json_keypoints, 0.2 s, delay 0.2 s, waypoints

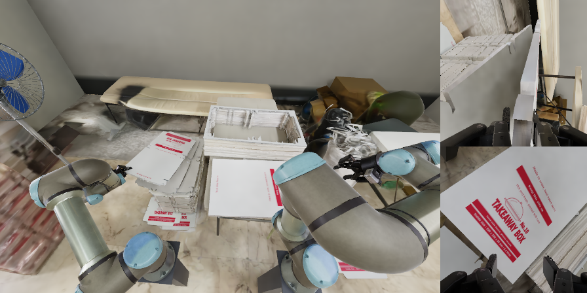R 369 -508 269, 34 32 -88, 50 73 46, 60. L 563 751 -130, 72 -55 -43, 34 -25 91, 26. Camera -124 37 912, 69 4 -72, 7 -100 2
{"right": {"points": [328.0, -547.3, 374.5, 349.0, -537.5, 250.1, 389.1, -479.3, 287.1]}, "left": {"points": [476.5, 817.3, -79.3, 570.4, 745.4, -109.8, 554.8, 756.9, -151.0]}}

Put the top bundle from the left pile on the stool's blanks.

{"right": {"points": [327.8, -547.3, 373.9, 349.2, -537.5, 249.7, 389.6, -479.6, 286.8]}, "left": {"points": [441.4, 779.2, 87.7, 534.1, 719.3, 39.5, 526.0, 724.3, 21.9]}}
